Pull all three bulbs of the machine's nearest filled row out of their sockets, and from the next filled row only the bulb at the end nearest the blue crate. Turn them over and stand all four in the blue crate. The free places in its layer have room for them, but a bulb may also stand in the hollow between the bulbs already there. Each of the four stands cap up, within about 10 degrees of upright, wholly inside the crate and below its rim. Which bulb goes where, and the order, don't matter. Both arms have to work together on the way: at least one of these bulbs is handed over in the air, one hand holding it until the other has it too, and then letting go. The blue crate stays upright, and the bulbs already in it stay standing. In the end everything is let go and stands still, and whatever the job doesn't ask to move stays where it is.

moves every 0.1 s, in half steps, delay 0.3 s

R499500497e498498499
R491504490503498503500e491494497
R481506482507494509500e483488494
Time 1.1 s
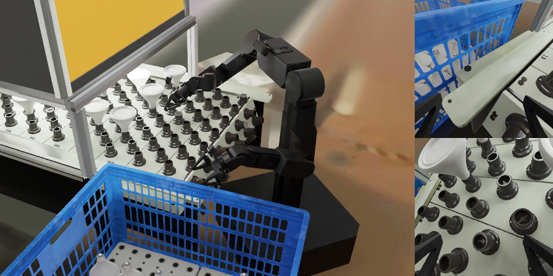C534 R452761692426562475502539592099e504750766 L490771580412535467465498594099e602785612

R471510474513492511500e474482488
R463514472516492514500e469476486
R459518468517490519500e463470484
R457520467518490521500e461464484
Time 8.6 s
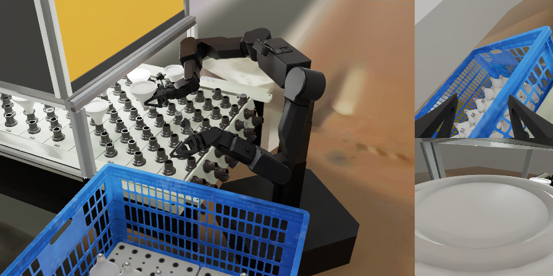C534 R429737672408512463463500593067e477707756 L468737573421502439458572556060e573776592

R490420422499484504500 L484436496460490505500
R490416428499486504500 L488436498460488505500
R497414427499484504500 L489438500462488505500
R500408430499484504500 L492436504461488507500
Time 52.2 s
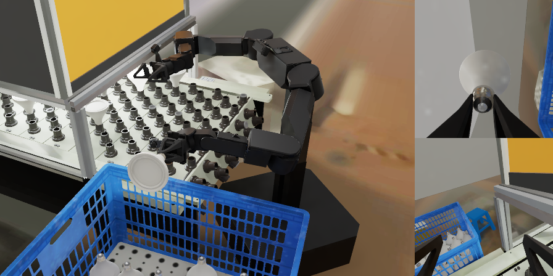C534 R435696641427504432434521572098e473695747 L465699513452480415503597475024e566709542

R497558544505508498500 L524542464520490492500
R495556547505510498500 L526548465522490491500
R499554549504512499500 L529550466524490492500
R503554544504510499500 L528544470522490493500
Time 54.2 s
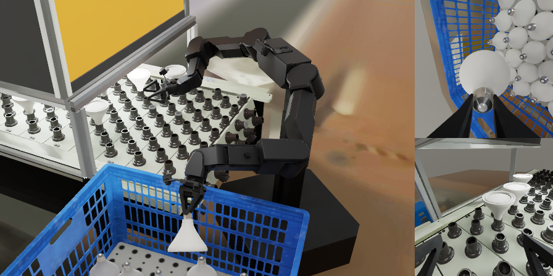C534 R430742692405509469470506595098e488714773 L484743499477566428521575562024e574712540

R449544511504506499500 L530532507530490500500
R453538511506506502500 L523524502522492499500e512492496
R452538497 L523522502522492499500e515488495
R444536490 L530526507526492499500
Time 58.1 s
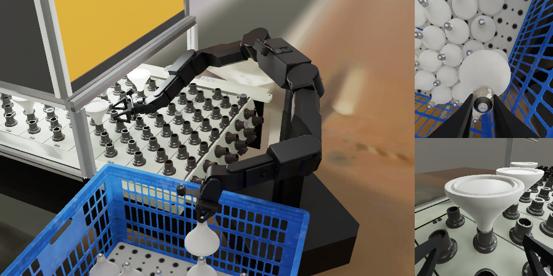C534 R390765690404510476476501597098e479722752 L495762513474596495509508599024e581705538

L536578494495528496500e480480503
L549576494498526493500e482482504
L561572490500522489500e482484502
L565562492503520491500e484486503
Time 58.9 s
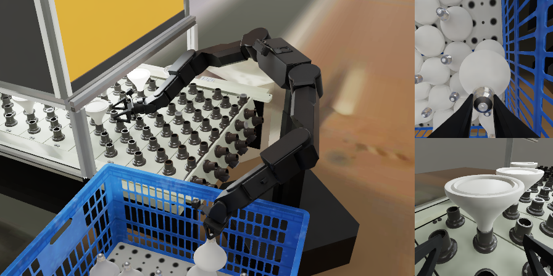C534 R390765690404510476476501597098e479722752 L504789519474596506547508588024e573698538

L514504484e497498501
L502500484
L500500489
L499500491
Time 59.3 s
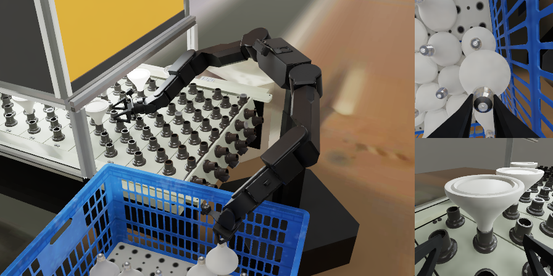C534 R390765690404510476476501597098e479722752 L513794519478597511553502585024e572697539

L500500489
L499500491
L499500491
L499500496
hold
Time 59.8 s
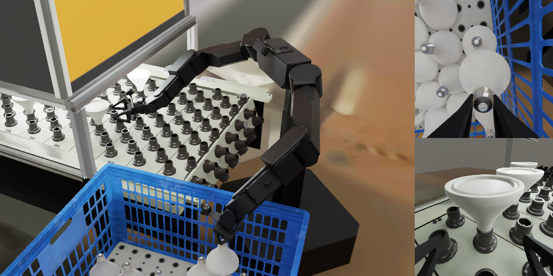C534 R390765690404510476476501597098e479722752 L513794519478597510552503585024e572697539

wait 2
L502520501498500499490
L505540504
L508556507
L510566512
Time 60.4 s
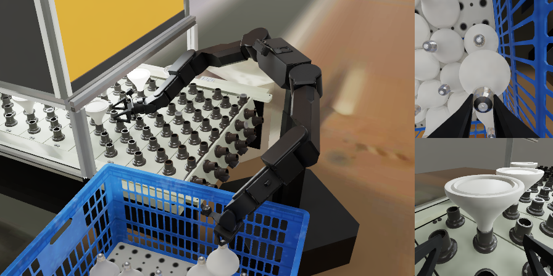C534 R390765690404510476476501597098e479722752 L513794517478597509552504586024e572697539

L507562509
L504558501
L493536506
L481516510
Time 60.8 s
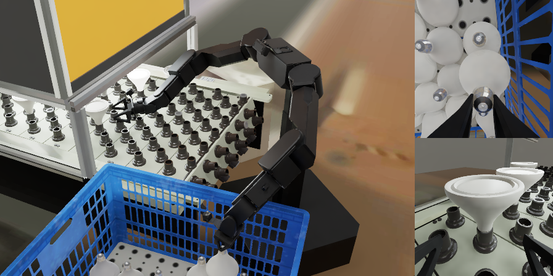C534 R390765690404510476476501597099e479722752 L513802517477597508552505586024e569701540

L469500516
L460496515
L454492521
L449492524
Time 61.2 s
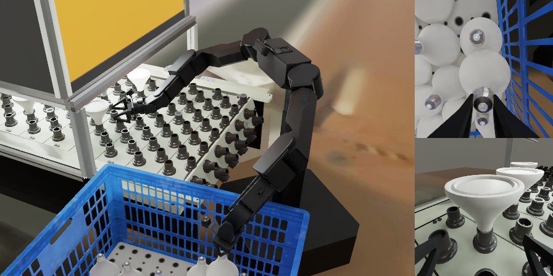C534 R390765690404510476476501597099e479722752 L513808518480598507552504585024e564706542

L450490526
L451490523
L452488521
L450488520
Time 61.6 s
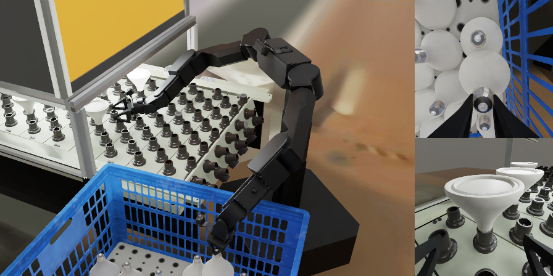C534 R390765690404510476476501597099e479722752 L507808519481598507552504585024e560706544

L447486521
L445486522504500506490
L446486521504500506490
L448486519
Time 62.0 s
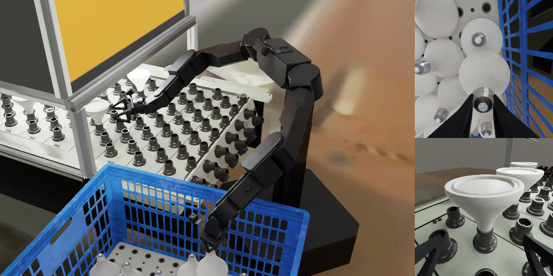C534 R390765690404510476476501597099e479722752 L502807521482598507552504585023e555707546

L462488516
L474490512502498505490
L501494504
L515494501
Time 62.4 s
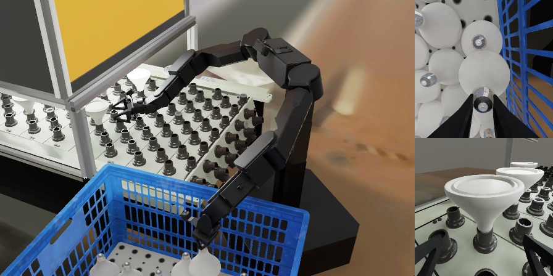C534 R390765690404510476476501597099e479722752 L495806523481598507553504585023e551708548

L523496506506500502490
L518496504
L511498506
L507498511
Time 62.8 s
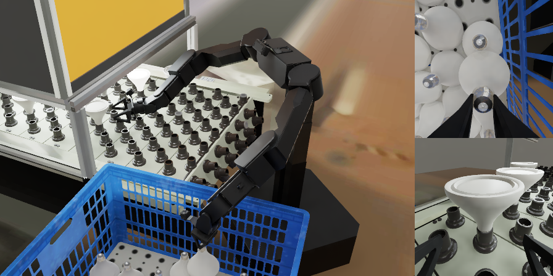C534 R390765690404510476476501597099e479722752 L495805523480598507552505585023e551707548

L512498509
L514498503
L514498503
L512498507
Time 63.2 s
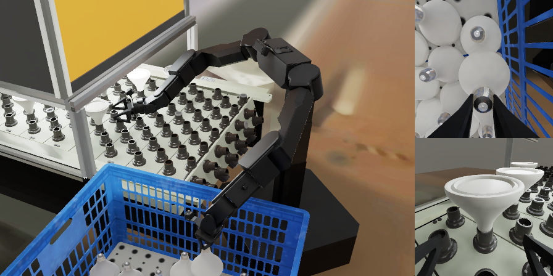C534 R390765690404510476476501597099e479722752 L499805522480598507551504586023e554706546

L510498508
L505498508
L499498508
L498498510
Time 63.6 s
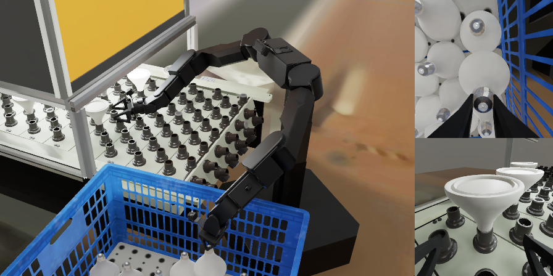C534 R390765690404510476476501597099e479722752 L501805521480598507551504586023e557706545

L499500508
L498500510
L500500506
L499500504
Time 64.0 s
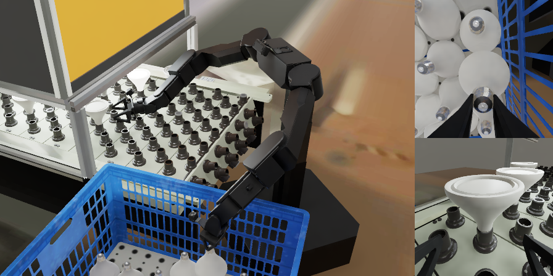C534 R390765690404510476476501597099e479722752 L502805521480598507551504586023e558705544

hold
hold
L487504506501500503490
L478508513
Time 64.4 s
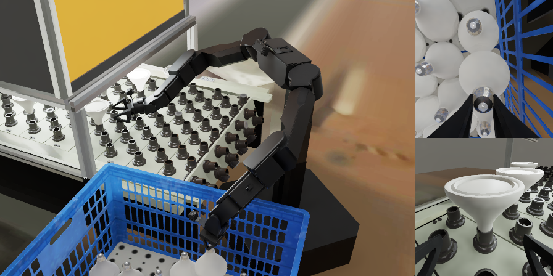C534 R390765690404510476476501597099e479722752 L502805522480598508552504585023e558705544

L472514518504500501490
L468514518
L474512512
L485508507
L487502502
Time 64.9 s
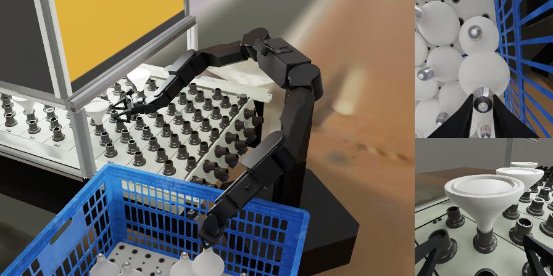C534 R390765690404510476476501597099e479722752 L499805523478597509552504585023e556706545

L484500503
L478500509
L482500508
L481500506
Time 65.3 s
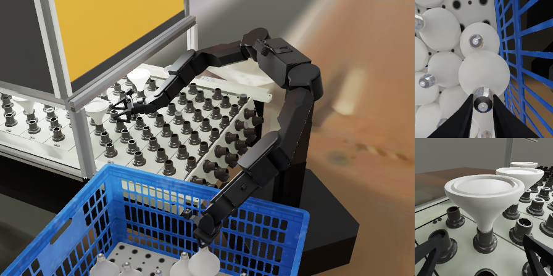C534 R390765690404510476476501597099e479722752 L496805524478597509552504585023e553707547

L479500510
L478500509
L483502511
L486502508
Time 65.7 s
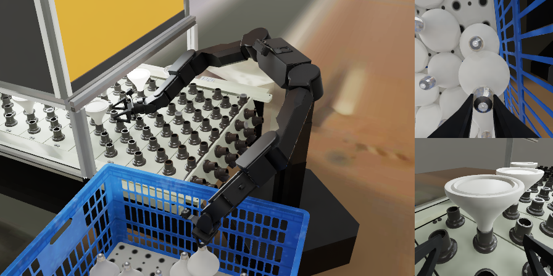C534 R390765690404510476476501597099e479722752 L495805525479597509552503585023e552707548

L488502509
L488502509
L489502507
L493504506
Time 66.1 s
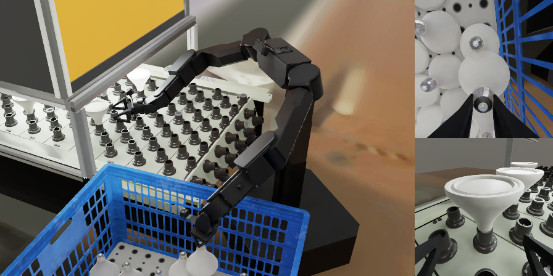C534 R390765690404510476476501597099e479722752 L494805525479597509552503585023e551707548

L497502503
hold
hold
hold
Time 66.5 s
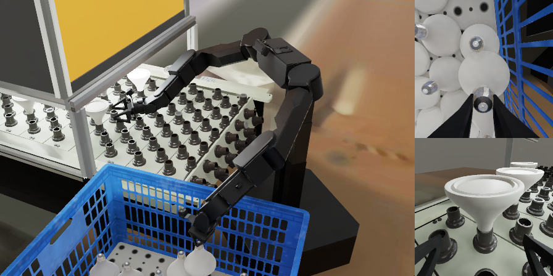C534 R390765690404510476476501597099e479722752 L492805526479597510552503585023e550708549

R474504495 L517514494500500500504
R447510489 L536528488
R431508490 L554540479
R438504494 L563546480
R459504506504506501500 L551532478
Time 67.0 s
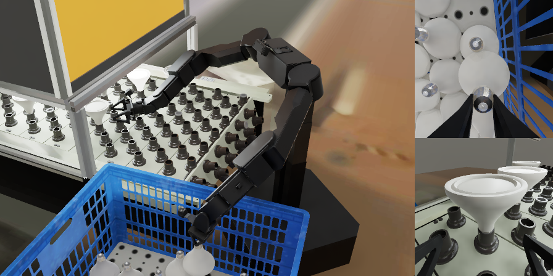C534 R388766689404511474474502597099e478722750 L491805526476597511552503586023e550708549

R467504509504504501500 L535528481
R472502500 L528532482
R474500497 L528534481496500494500
R481498495 L526532488496502494500
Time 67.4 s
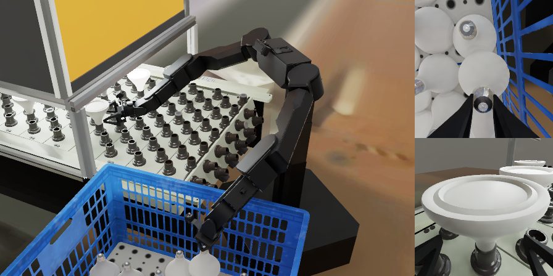C534 R378768687404510475475501597099e476723740 L497811526475596512552502586023e552712548

R482500496 L518524492496502494500
R482498496 L516518491498502495500
R482496496 L517518489496502494500
R482496496 L517520489494502493500
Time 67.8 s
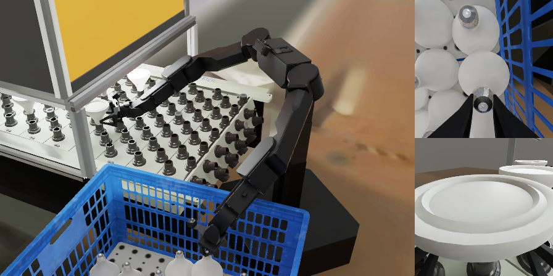C534 R374769687404510475475501597099e475723735 L499815524475596512551503586023e551715549

R482500496 L516520491496502494500
R487500495 L516516491498502495500
R492496497502502501494 L519512490496502494500
R496496499500502500494 L517508487495502496500e508504495
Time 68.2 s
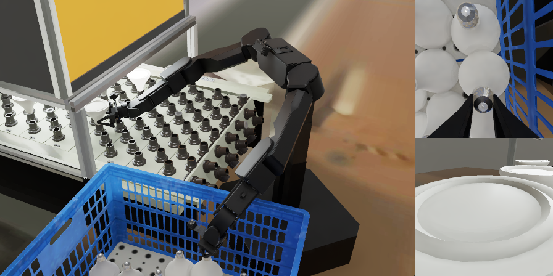C534 R371769686404510475475501597099e474723732 L499817524475596512551502586023e550717551

R499496497500500500488 L519506490496502494500
R499496496500500500488 L511506498
R499496496500500500488 L508502495
R500496494500498500488 L509502493
